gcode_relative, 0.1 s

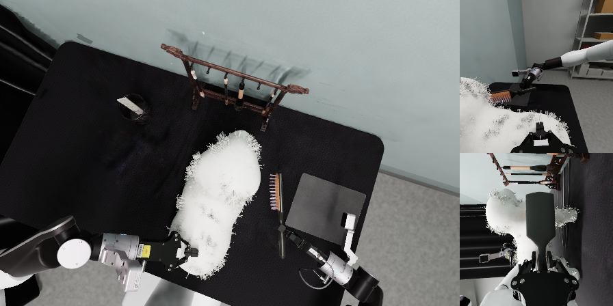R 472 -231 179, 28 96 -7, 0 -7 -100, 23. L 355 -23 281, 15 -90 -41, -99 -16 -1, 0. Camera 570 -37 972, 6 2 -100, 35 -94 0

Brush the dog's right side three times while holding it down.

T1 G91 G1 X1.9 Y4.7 Z-0.4 A0.8 B0.7 C-0.1 S0.2
